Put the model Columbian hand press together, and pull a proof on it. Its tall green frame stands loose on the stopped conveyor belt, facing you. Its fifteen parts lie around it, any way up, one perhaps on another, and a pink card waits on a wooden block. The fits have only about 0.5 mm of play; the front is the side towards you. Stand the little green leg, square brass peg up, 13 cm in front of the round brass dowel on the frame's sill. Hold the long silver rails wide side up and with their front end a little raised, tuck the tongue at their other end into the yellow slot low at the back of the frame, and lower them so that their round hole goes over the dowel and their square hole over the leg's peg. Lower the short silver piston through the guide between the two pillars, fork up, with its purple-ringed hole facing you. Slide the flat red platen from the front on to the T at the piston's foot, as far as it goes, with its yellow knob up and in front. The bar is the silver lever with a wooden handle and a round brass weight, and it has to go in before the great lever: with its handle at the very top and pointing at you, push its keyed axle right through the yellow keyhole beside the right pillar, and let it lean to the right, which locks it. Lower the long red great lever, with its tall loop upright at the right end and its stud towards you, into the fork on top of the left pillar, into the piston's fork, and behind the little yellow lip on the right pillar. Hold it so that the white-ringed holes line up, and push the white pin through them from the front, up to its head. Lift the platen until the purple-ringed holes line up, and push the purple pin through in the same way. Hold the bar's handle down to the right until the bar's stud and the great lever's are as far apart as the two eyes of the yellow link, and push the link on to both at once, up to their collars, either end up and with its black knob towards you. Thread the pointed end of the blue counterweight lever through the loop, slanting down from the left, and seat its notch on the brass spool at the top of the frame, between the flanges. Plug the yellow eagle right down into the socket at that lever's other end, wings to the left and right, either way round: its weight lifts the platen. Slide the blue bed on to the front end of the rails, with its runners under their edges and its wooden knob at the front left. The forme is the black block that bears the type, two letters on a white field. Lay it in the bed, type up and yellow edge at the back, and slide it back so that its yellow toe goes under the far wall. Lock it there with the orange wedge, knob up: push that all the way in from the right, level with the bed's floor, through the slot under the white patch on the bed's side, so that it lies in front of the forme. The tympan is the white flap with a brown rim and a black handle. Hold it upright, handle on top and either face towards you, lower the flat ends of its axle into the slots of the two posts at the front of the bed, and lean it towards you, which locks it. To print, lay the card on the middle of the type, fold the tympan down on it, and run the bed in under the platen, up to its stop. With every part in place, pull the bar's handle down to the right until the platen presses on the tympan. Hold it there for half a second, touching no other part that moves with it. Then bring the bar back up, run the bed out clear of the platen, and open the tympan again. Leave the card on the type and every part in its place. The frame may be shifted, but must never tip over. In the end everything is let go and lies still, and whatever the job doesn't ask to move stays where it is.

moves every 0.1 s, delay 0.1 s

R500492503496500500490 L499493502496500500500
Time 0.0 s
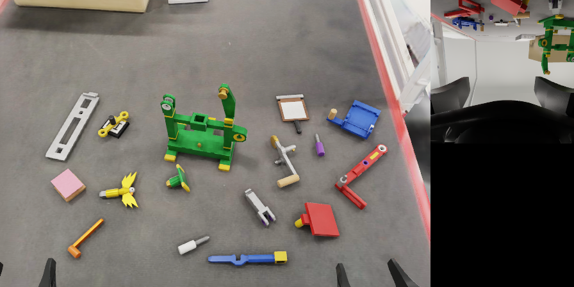C556 R566659291490520598401502490086 L418659291496511599400502496086

R501485505492501499490 L498485505492499500500
R500470515487501499474 L497470514486499499500
R498450523486501499478 L497455522484499499500
R492445530489498501468 L498456528484500499500
R487450532491496502477 L498464529485500499500
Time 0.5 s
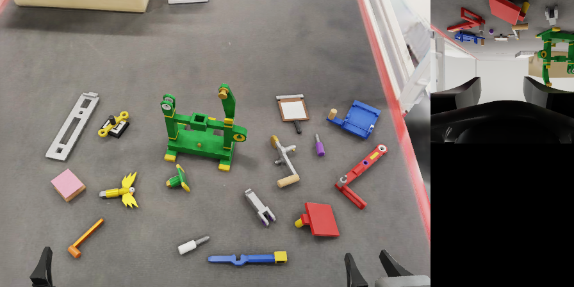C556 R565655295491538592401501490050 L417652295495529596400500495086

R487462527494496502490 L499475524487500499500
R483465528498495502493 L499482522487500498500
R480465530500494502493 L499485522487500498500
R479463531502493502500 L500485522487500498500
R474461530505492504500 L500488520487501498500
